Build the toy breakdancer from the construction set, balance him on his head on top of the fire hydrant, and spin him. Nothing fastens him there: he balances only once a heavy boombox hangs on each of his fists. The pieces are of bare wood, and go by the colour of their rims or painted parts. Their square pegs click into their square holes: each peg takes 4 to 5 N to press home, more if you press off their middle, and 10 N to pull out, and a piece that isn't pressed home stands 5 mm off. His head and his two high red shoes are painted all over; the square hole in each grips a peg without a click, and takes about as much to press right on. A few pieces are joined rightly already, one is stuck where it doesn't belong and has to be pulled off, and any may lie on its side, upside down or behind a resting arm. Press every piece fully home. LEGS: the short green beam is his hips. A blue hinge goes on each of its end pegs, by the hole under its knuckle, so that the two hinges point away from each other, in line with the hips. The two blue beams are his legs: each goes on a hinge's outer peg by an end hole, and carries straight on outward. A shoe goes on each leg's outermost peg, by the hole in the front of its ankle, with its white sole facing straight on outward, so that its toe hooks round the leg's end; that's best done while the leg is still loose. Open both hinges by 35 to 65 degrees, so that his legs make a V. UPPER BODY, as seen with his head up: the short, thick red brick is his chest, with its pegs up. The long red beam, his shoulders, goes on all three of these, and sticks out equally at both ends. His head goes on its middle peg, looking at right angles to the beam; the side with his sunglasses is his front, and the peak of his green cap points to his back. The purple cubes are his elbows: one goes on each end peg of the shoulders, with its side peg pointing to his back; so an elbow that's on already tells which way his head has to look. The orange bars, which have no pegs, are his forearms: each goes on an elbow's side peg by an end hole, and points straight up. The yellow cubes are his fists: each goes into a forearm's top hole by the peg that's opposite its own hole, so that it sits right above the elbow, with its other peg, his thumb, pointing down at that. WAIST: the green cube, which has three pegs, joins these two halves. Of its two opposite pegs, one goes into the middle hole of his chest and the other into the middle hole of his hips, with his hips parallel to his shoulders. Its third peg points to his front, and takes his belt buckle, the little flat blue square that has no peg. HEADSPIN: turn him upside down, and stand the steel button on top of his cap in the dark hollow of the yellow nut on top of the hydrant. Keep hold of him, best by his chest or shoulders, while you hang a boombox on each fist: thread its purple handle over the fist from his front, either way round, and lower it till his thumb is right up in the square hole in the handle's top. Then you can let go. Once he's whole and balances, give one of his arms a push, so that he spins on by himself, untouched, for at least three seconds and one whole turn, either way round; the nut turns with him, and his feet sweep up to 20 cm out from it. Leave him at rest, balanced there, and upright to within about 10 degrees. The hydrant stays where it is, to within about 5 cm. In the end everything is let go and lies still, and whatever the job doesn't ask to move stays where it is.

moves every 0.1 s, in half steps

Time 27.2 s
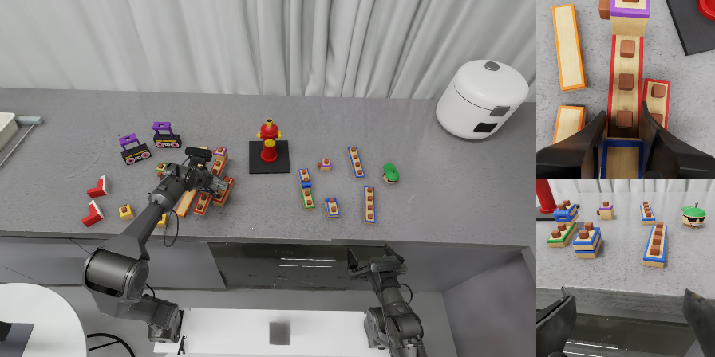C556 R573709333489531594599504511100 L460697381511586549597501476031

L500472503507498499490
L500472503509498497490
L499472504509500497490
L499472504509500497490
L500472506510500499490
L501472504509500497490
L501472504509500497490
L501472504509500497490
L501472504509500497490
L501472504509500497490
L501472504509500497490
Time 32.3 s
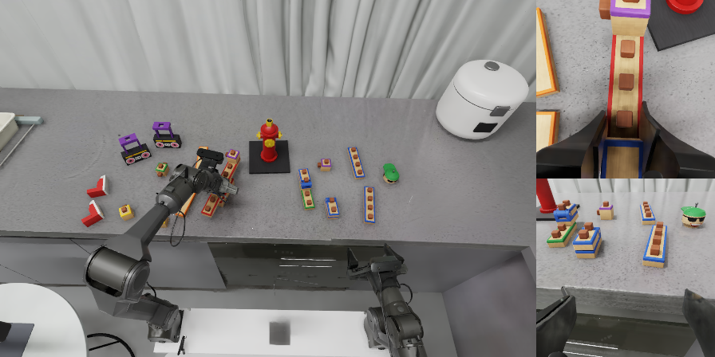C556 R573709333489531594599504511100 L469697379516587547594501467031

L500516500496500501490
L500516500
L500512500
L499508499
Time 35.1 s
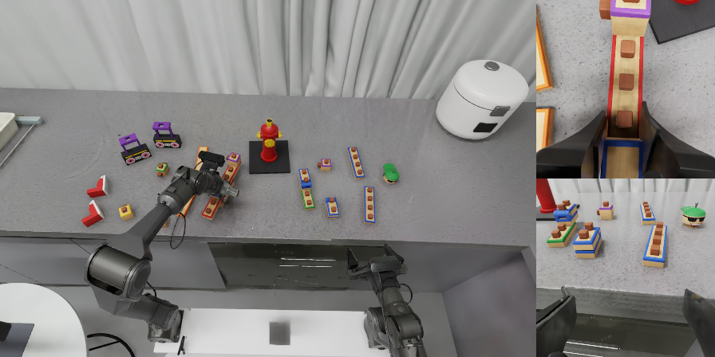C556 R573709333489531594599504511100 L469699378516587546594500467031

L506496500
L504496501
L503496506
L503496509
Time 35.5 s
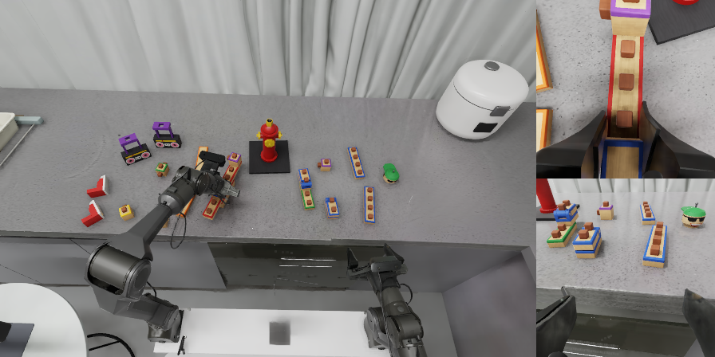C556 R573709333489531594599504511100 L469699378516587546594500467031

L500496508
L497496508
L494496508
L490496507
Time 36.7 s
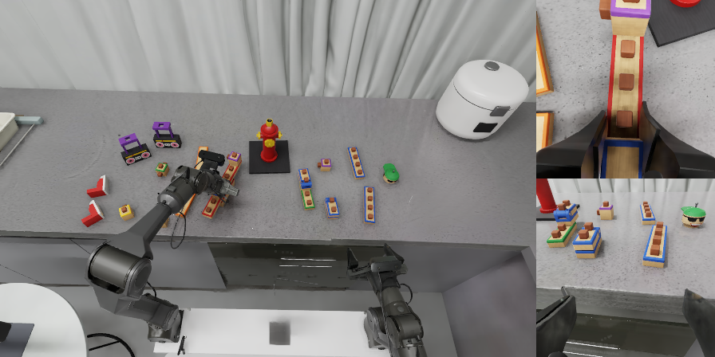C556 R573709333489531594599504511100 L469699379517587546594500466031

L495498486
L496498484
L500498486
L504498487
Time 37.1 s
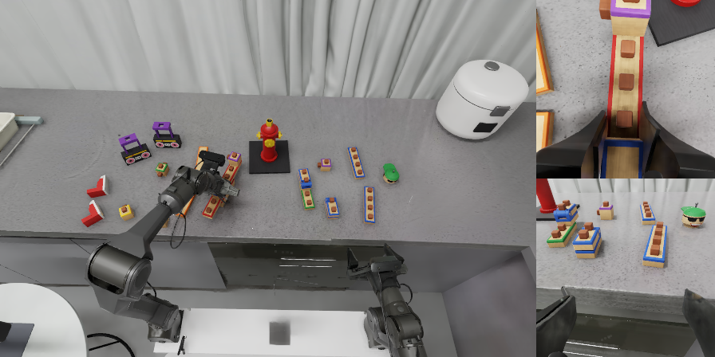C556 R573709333489531594599504511100 L469699378516587547594501466031

L499500493
L494502497
L493500496
L493500496
L494500497
L494500497
L494500497
L494500497
L496500496
L496500496
L496500496
L496500496
L496500496
L496500496
L494500497
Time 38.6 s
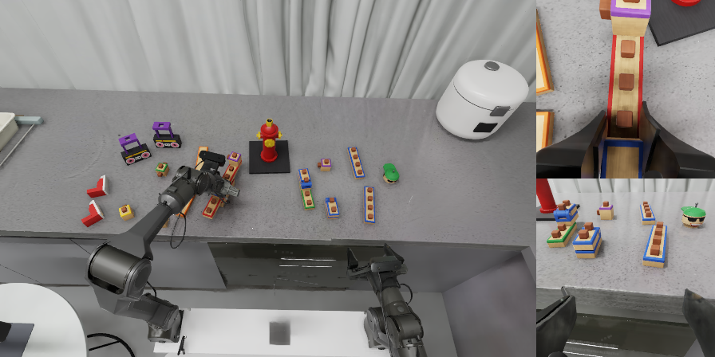C556 R573709333489531594599504511100 L469699378516587546594501466031

L496500496
L497500497
L497500497
L497500497
L497500497
L497500497
L496500499
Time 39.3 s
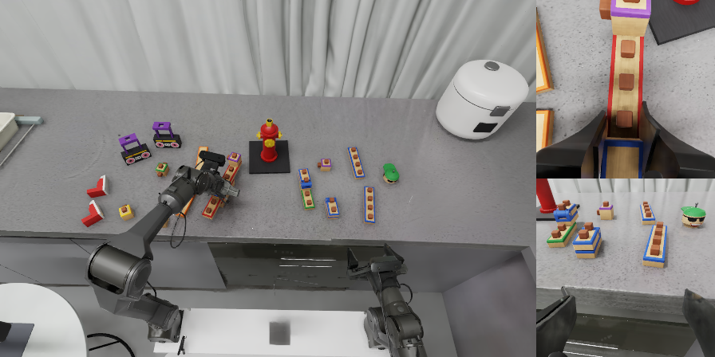C556 R573709333489531594599504511100 L469699378515588546594501466031

hold
hold
L494524491490498504490
L492548483481498507490
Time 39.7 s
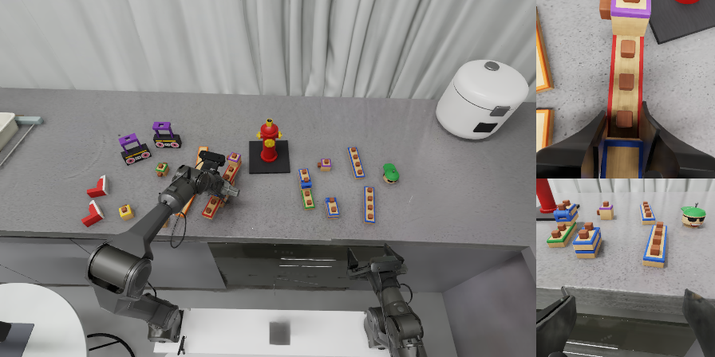C556 R573709333489531594599504511100 L469699378515588545594501466031

L489568477476498509490
L486590469470500512490
L485596464467500512490
L484602460464500515490
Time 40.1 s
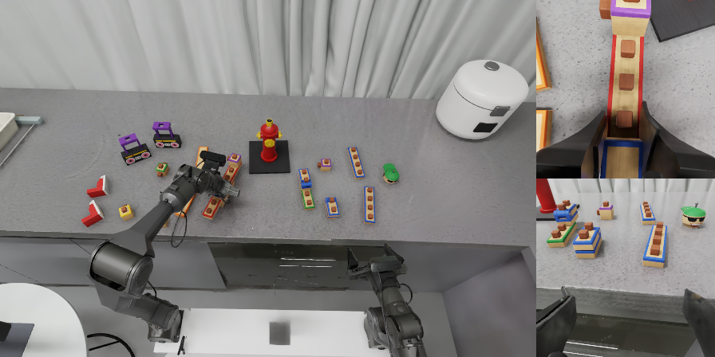C556 R573709333489531594599504511100 L469701378515589544594501466031

L482596459466500514490
L482588459467498512490
L482586459470498512490
L482586459470500512490
L478604452462500515490
L476620446457500516490
L476628440453498518490
L474636439452498519490
L474634439453498518490
L474632439453500518490
L474634439453500518490
L474632439453500518490
L474632439453498518490
L474634439453498518490
L474632439453498518490
L474632439453500518490
L474632439453500518490
L474632439453498518490
L474632439453498518490
L474632439453498518490
L474632439453500518490
L500500500500500500490
hold
L497518494493500501490
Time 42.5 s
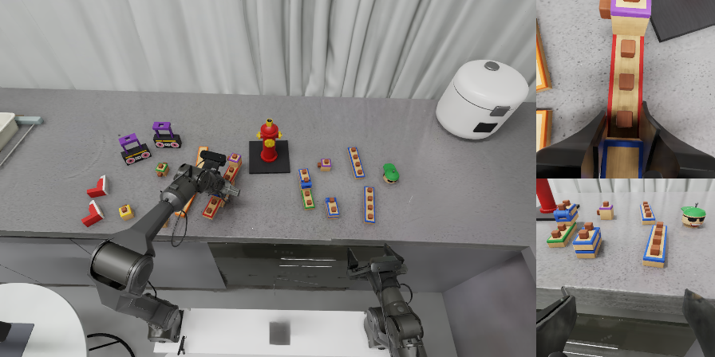C556 R573709333489531594599504511100 L469701378515589544594501466031

L497522494493500501490
L497522494491500503490
L497522494493500504490
L493548481484500507490
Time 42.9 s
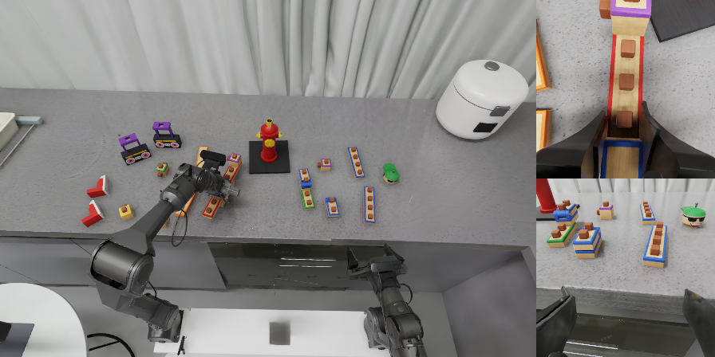C556 R573709333489531594599504511100 L469701379515589543594500467031

L488574470476498509490
L481596460469498514490
L477618450460498516490
L481590463470498512490
L486554474483498508490
L492530486491498506490
L496512499499498501490
L494518497
L496522496
L496522496
L496522496
L496520496
L494520497
L494522497
L496522496
L496520496
L496522496
L494522497
L494522497
L494520497
L496520496
L496520496
L496522496
L494520497
L494522497
L496522496
L496520496
L496522496
L494522497
L494522497
L494520497
L496520496
L496522496496500504525
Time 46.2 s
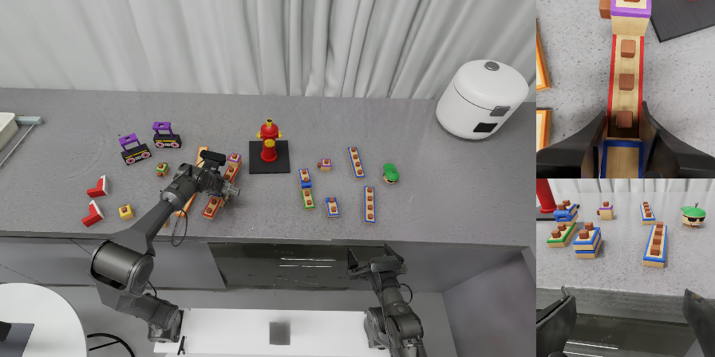C556 R573709333489531594599504511100 L469701379515589543594500467033

L496522496496500504525
L494520497496500504521
L494510497
L496506499
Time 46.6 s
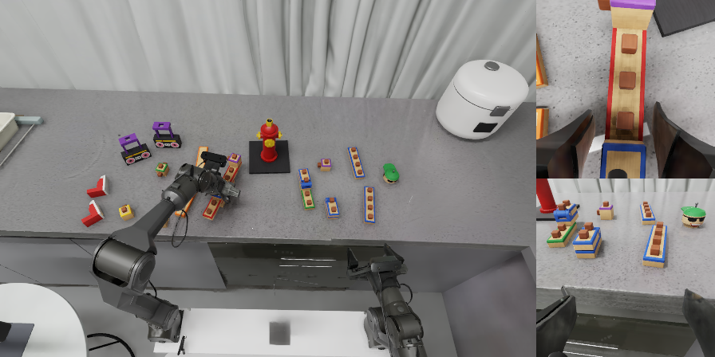C556 R573709333489531594599504511100 L469703378514590541594500467055

L497506497
L497506497
L496506499
L496506499
L497506497
L496504499
L496504499
L497504497
L496504499
L494504497
L496504499
L497504497
L497504497
L496504499
L496504499
L496504499
L497504497
L497504497
L496504499
L496504499
L496504499
L496504499
L497504497
L497504497
L497504497
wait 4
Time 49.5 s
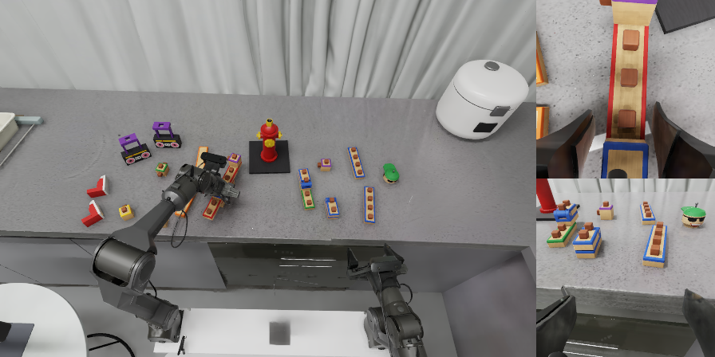C556 R573709333489531594599504511100 L469704378513590541594501467055

hold
hold
hold
L499468493503500497500
L491416473507500496500
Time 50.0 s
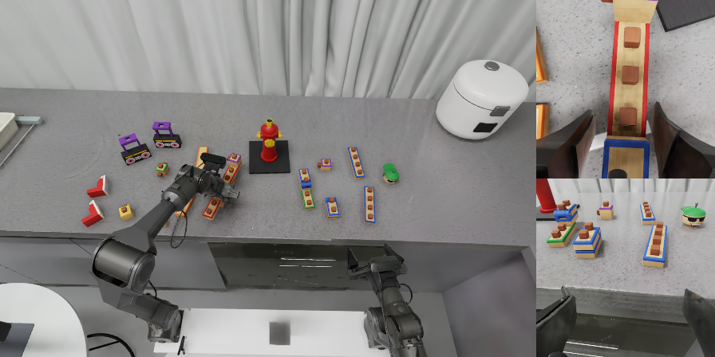C556 R573709333489531594599504511100 L468702377513590541594501467055

L485392462507500496500
L489414472506500497500
L496456487
L499486496
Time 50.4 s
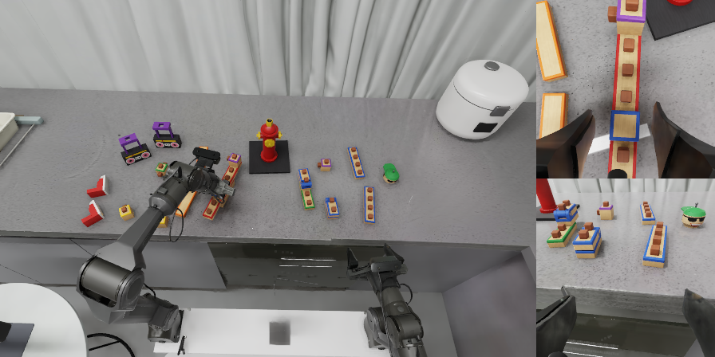C556 R573709333489531594599504511100 L467691373514589543594501467055

L500492500
L500492503
L500490503
L500490503
L501492501
L501490501
L500490503
L500492503
L500492503
L500490503
L500490503
L500492503
L500492503
L500490503
L500492503
L500490503
L500490503
L500492503
L501492501
L501490501
L501490501
L500492503
L500492503
L476488509504494499525
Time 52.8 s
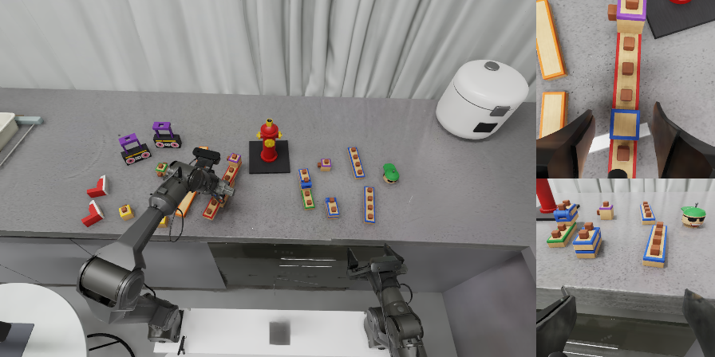C556 R573709333489531594599504511100 L466691373514589543594501467062

L453486515506486497525
L419482520509476497512
L398482521509472497500
L385480516511468497500
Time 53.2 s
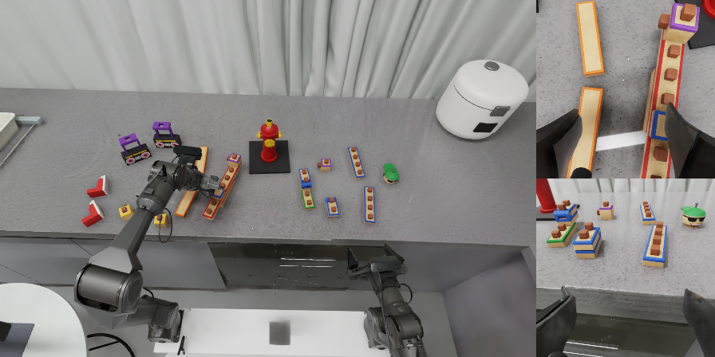C556 R573709333489531594599504511100 L452689376508588547598501482080

L382480511511468497500
L384480504513468499500
L384480498513468499500
L384480492514468500500
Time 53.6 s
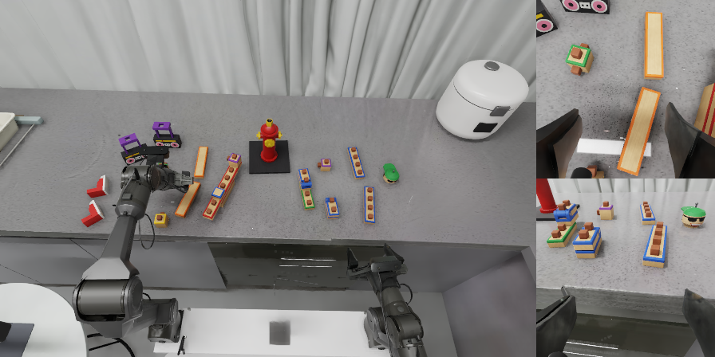C556 R573709333489531594599504511100 L432686375497585553600502502080

L384480487513466502500
L386484480513466502500
L386488474513466502500
L386494468511466503500
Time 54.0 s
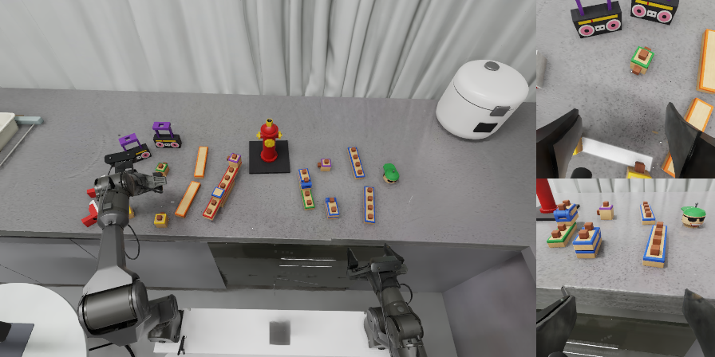C556 R573709333489531594599504511100 L412684370484582555597503523080

L388500464510468504500
L390512461508468503500
L393522458507468504500
L399530453506468503500
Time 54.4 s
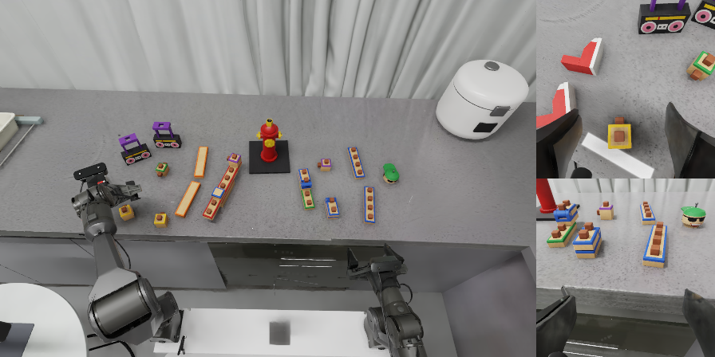C556 R573709333489531594599504511100 L393688361472580552591504542080

L401534449506468503500
L415532452504472501500
L427528456504476501500
L444522465504482501500
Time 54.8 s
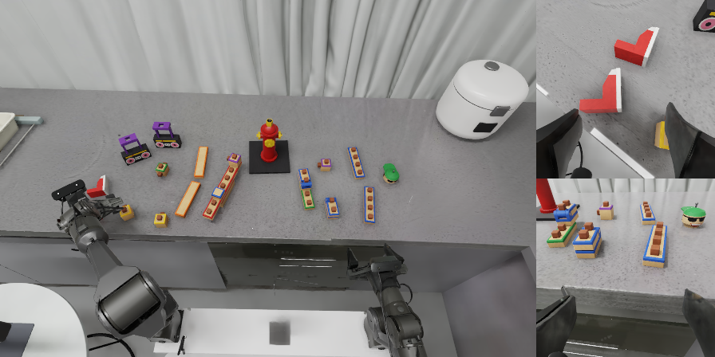C556 R573709333489531594599504511100 L380693352463580548582505556080

L454520472503484500500
L466516482503488500500
L473512490503490500500
L480510497503494500500
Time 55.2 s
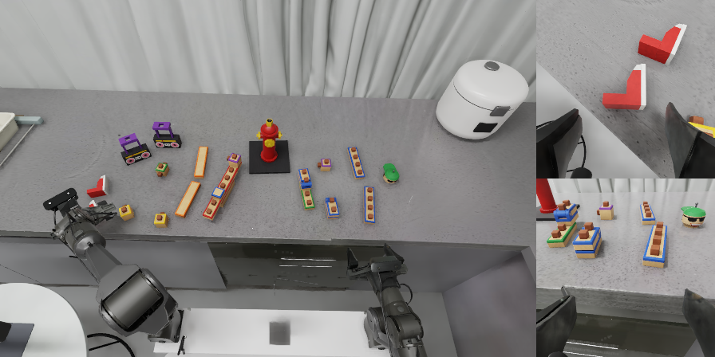C556 R573709333489531594599504511100 L376695347459579545579505562080

L484508498
L489508503
L491506506
L491504508
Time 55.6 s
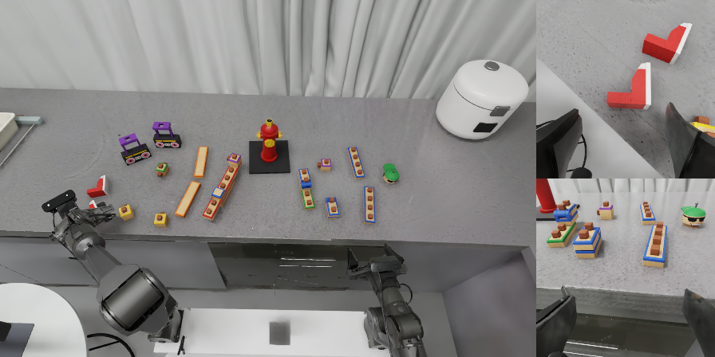C556 R573709333489531594599504511100 L375695347459579545578505562080

L491504508
L491504508
L491504508
L493504507
L494502506
L496500504
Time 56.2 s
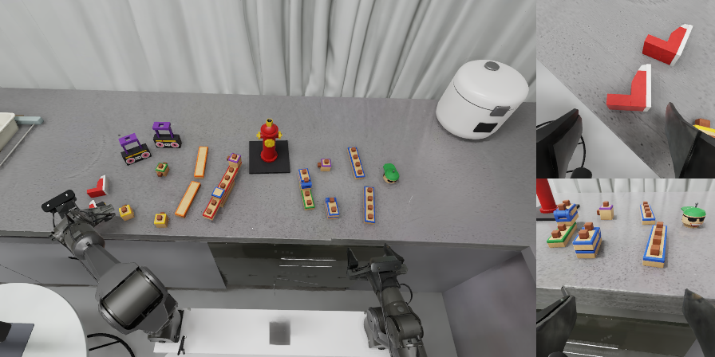C556 R573709333489531594599504511100 L375696347459579546578505562080

L496500504
L497500503
L497500503
L497500503
L497500503
L497500503
L497500503
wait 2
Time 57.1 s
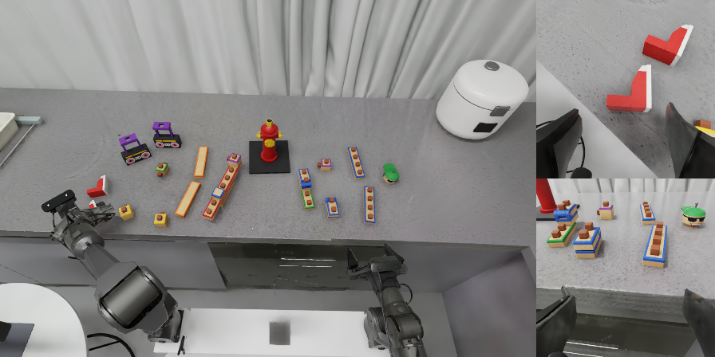C556 R573709333489531594599504511100 L374696347459579546578504563080

hold
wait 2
L496514510496500496500
L490530518492502491500
L488542525490504490500
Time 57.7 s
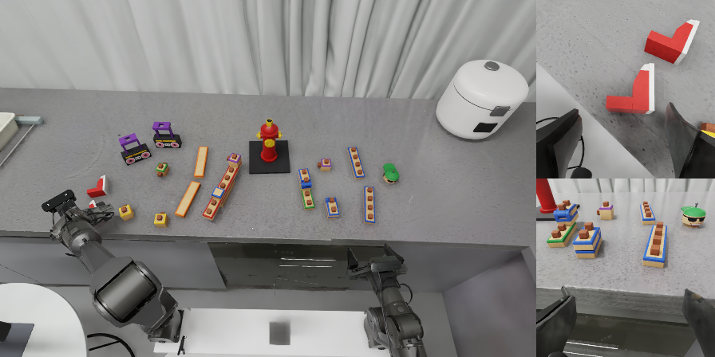C556 R573709333489531594599504511100 L373699349462581543578503562080

L490540527490504490500
L495526521493504493500
L495520518494504494500
L495516515496504496500
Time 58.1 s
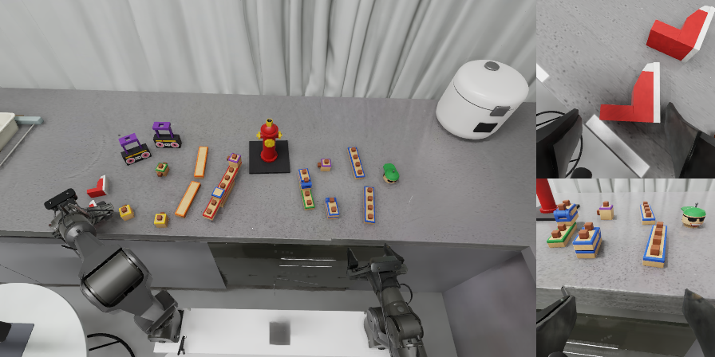C556 R573709333489531594599504511100 L371705352466585540579502562080

L498516516496504496500
L501508513
L503504511499502499500
L503504511499502499500
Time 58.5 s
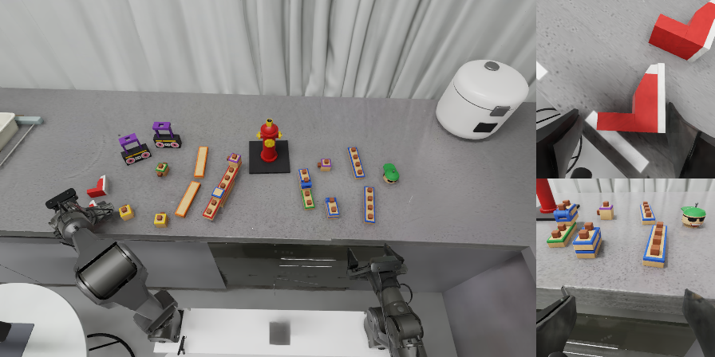C556 R573709333489531594599504511100 L370708353468587539579502561080

L503504511497502497500
L501506510
L503506509497502497500
L506502506
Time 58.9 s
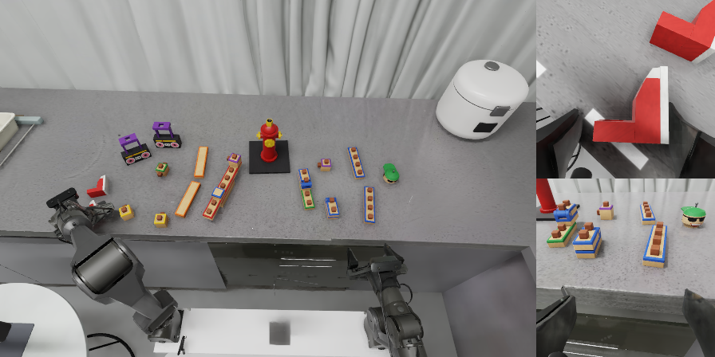C556 R573709333489531594599504511100 L369711354470588538579501561080

L506496506
L507494504
L507494502
L507494502
L507494502
L507494502
L508494500
L508494500
L507494502
L507494502
L507494502
L507494502
L506494500
L506494500
L507494499
L507494499
L506494500
L506494500
L507494499
L507494499
L506494500
L506494500
L507494499
L507494499
L508494500
L508494500
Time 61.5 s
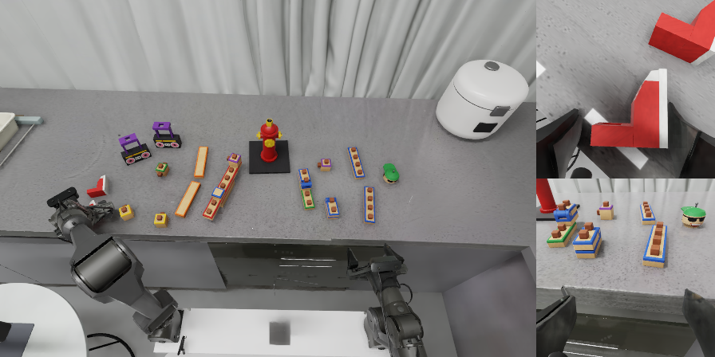C556 R573709333489531594599504511100 L369711355470588538579501561080

L510494499
L510492499
L509492497
L509494497
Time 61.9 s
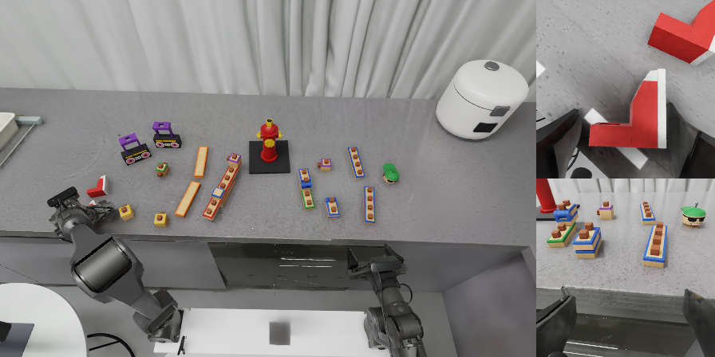C556 R573709333489531594599504511100 L369711355470588538579501561080

L509494497
L509492497
L509492497
L509494497
L509492497
L509492497
L509492497
L509494497
L509492497
L507494499
L507494499
L507492499
L507492499
L507494499
L507494499
L507492499
L507492499
L507492499
L507494499
L507494499
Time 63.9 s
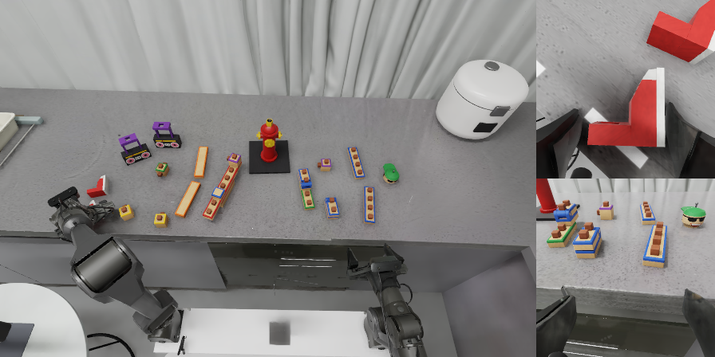C556 R573709333489531594599504511100 L369711355470588537580501561080

L506494497
L504494499
L504494499
L504494499500502500460
L504494499500502500460
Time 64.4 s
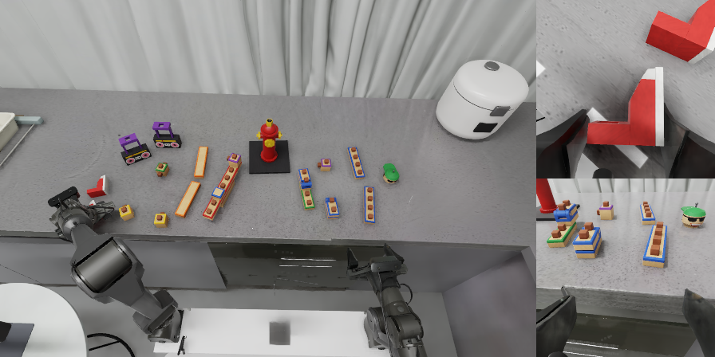C556 R573709333489531594599504511100 L369711355470588537580501561060

L504494499500502500460
L504494499500502500460
L504494499501502501460
L501494499501502501460
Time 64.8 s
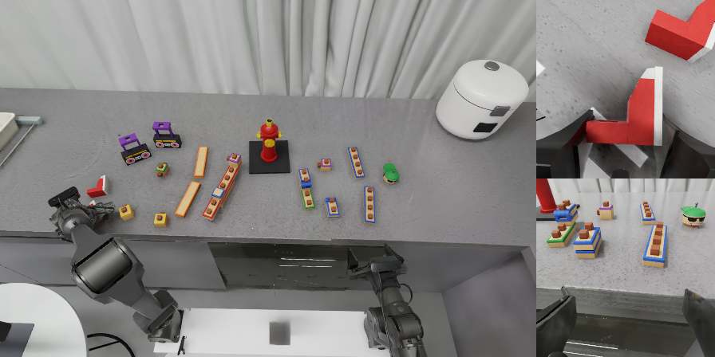C556 R573709333489531594599504511100 L370710355471588537580501560053

L500496500
hold
hold
hold
hold
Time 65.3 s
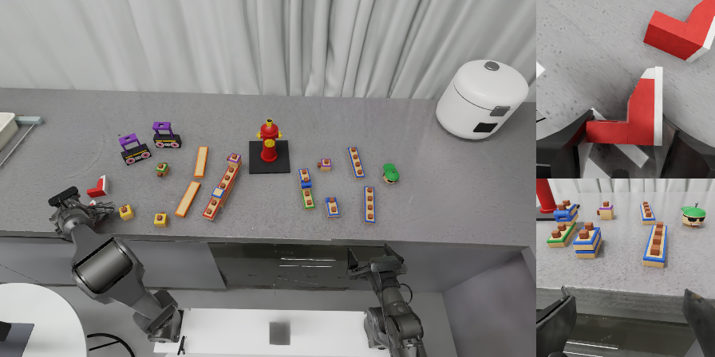C556 R573709333489531594599504511100 L370710355471588538580501560053

hold
hold
hold
hold
L501474499
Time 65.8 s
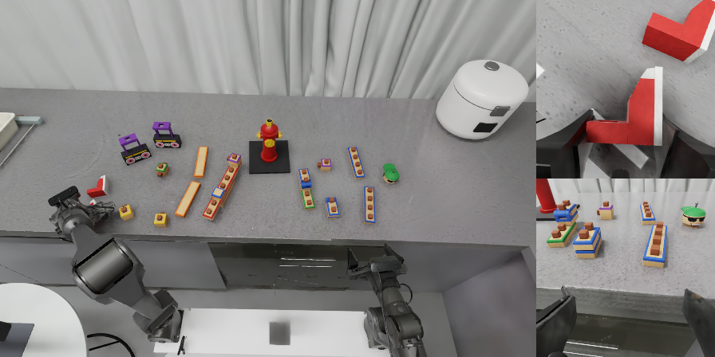C556 R573709333489531594599504511100 L370710355471588538581501559053

L501450499
L496438499496512501490
L489438500493524504490
L486454500491534506490
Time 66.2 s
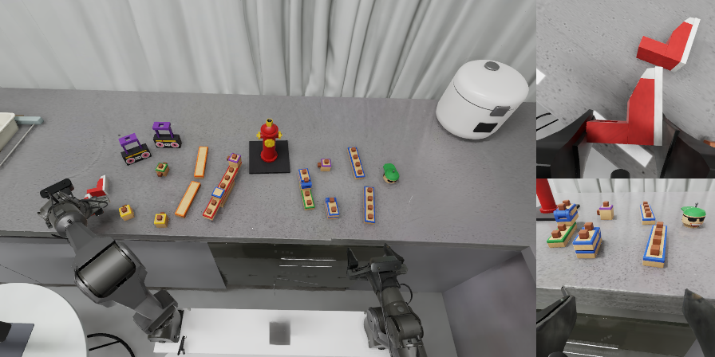C556 R573709333489531594599504511100 L369700356472588539585503553053

L489466503491540506490
L491482506493544504490
L491492506494544503490
L494500506496544501490
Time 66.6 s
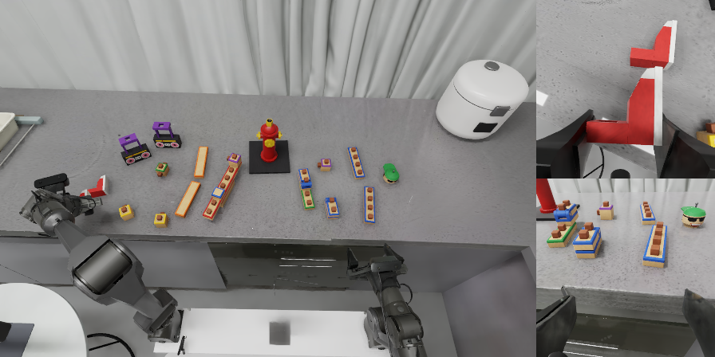C556 R573709333489531594599504511100 L367696356478588543595509531053

L496506507496544501490
L497514506496546499490
L499522504499546496490
L501526504501546496490
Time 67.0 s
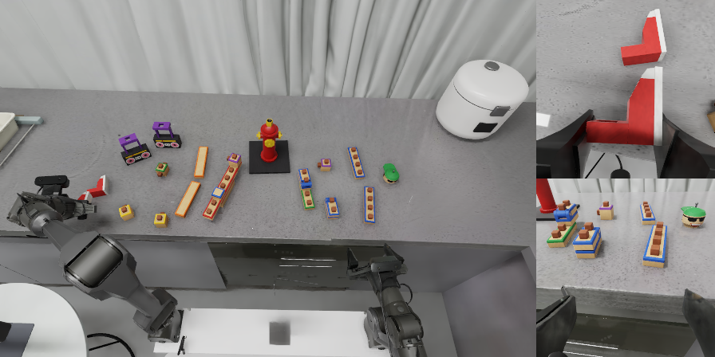C556 R573709333489531594599504511100 L366697356487588546599512506053

L504528504504546496490
L506532506504540493490
L507536507506534489490
L511540509503520483490
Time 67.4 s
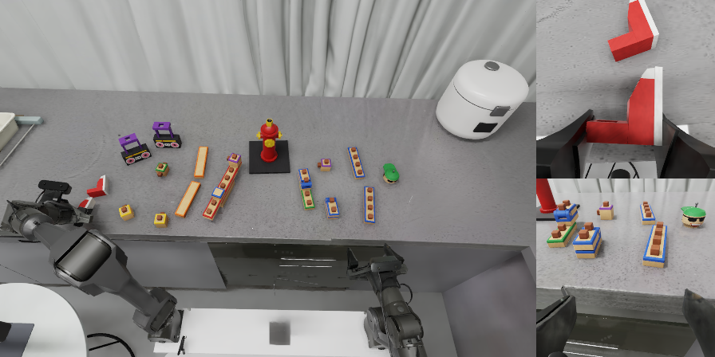C556 R573709333489531594599504511100 L364703356496588548598512486053

L515544507499512479490
L517538506499504479490
L517530506498502480490
L520518506500502483490
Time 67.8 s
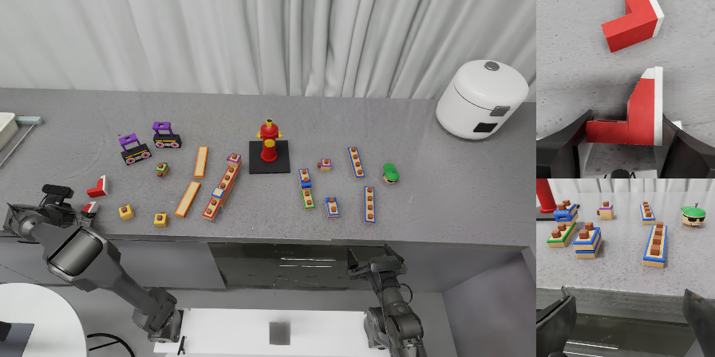C556 R573709333489531594599504511100 L364709356502589546598507483053

L520510506502502484490
L520504506502502487490
L520502506502502487490
L520500506502502487490
L520500506502502487490
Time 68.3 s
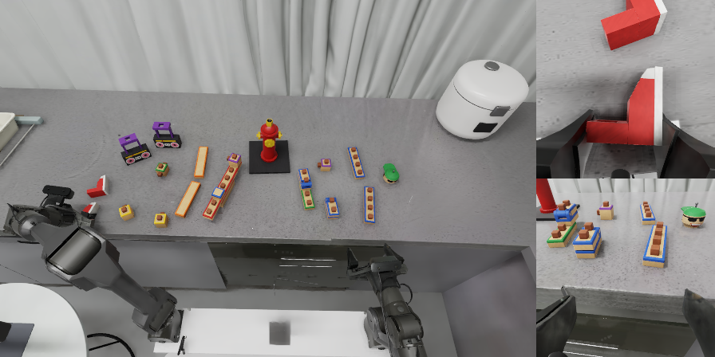C556 R573709333489531594599504511100 L363710356502589546598506483053

L520500506502502487490
L521500505502502487490
L521500505502502487490
L521500505502502487490
L521500505502502487490
L521500505502502487490
L521500505502502487490
L518498505503502489490
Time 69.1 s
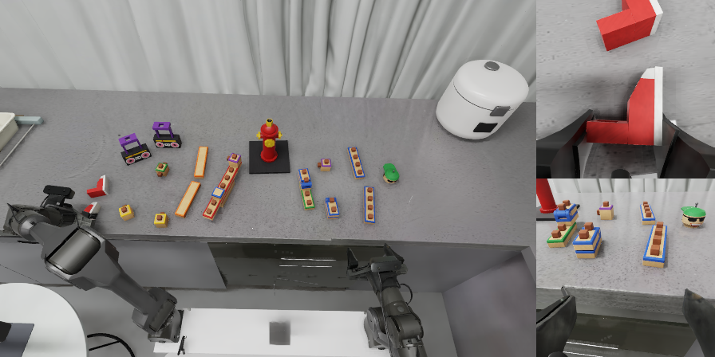C556 R573709333489531594599504511100 L365710356505589546598503482053

L513498504502500493490
L507498502
L504498501
L504498501
L504498501
L504498501
L504498501
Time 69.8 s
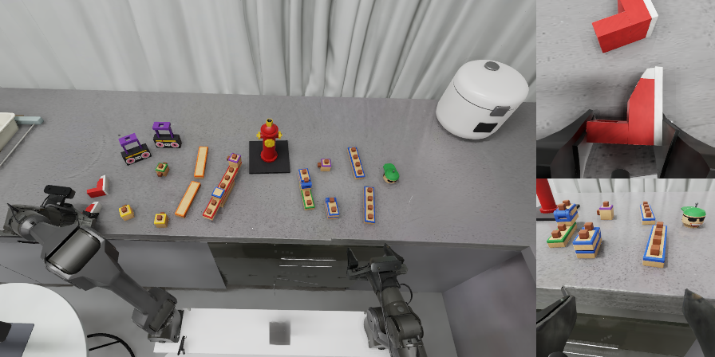C556 R573709333489531594599504511100 L365710356507588546598502482053

hold
L503498500501500499524
L503498500501500499524
L500500500501500499519
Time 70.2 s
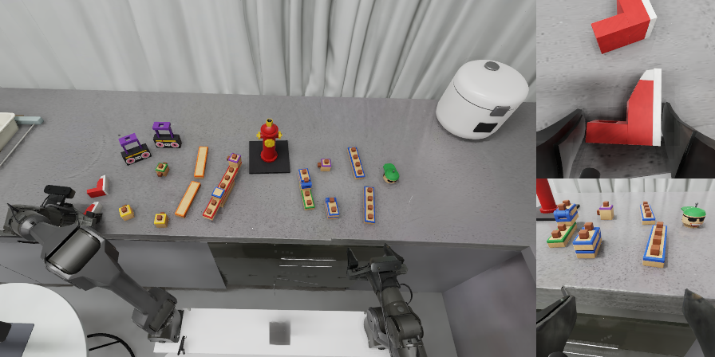C556 R573709333489531594599504511100 L366710357507588546598501483075

L500500500
hold
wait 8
R501496501497500500500 L499476487
R503492503494502500500 L498450472
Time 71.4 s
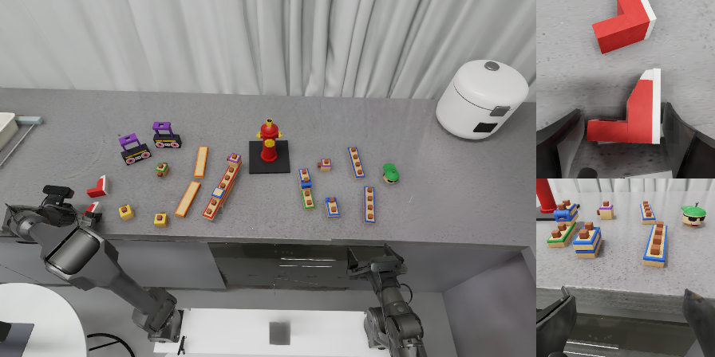C556 R573709333489532594599504511100 L365709356508588547599500483076

R506486506489504500500 L505438470490488501500
R506474509489504500500 L513434473483476503500
R507456513490506498500 L517444481479464504500
R508444517493506498500 L520452489477458505500
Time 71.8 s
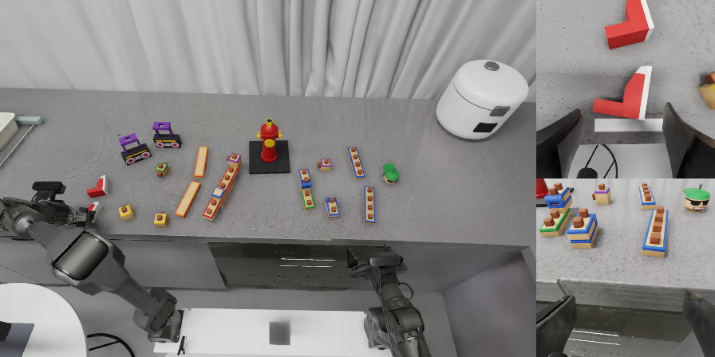C556 R574711333490541591599505509100 L366699352502591541600499496076

R510442521493508498500 L516460493480454508500
R508446523493508501500 L513464493481452510500
R508442526494508500460 L506470492484452512508
R508440528496506501460 L502474490487450515508
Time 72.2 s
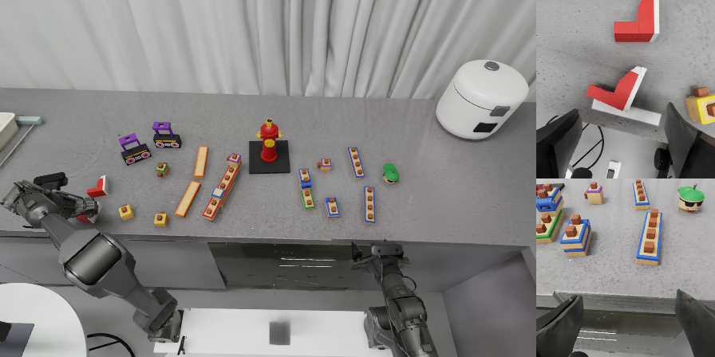C556 R575707336493548587600505505076 L370694352492595529598501522081

R508442531496506501472 L496480490490450518500
R506446533496508501491 L493486490491450520500
R508450534493508501500 L490494490494450520500
R509452536493508501500 L489496491497450523500
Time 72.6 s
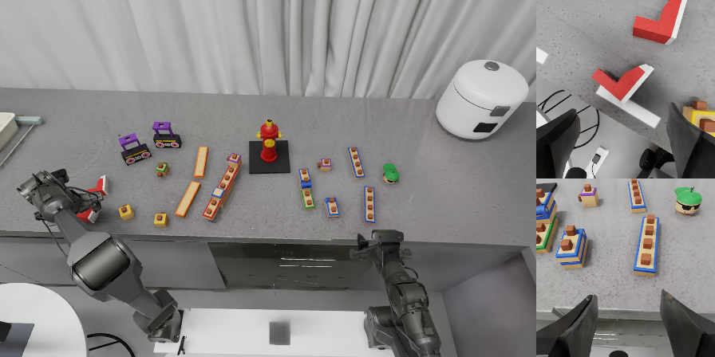C556 R576703340495554584600506502058 L372693351481596520588507548083

R511454537493508501500 L485494493501452524500
R512454538493508498500 L482490495505452528500
R512456541493508498500 L480484500508454531500
R512458541494508500500 L480480502511456534500
